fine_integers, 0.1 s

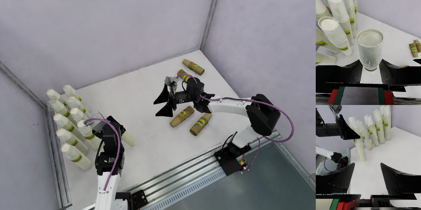R 307 -1 238, 28 96 -6, 90 -28 -35, 85. L 306 226 239, 91 2 -41, 16 -94 31, 46. Camera -98 181 1002, 47 -22 -86, -43 -90 0
30685,-62,23832,-15655,-7891,-11257,8521,30594,22554,23925,24530,4648,16032,4602

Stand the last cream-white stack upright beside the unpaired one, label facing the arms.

30851,-1166,21181,-16828,-7173,-10442,8540,28110,29703,24716,24959,4031,20292,3234
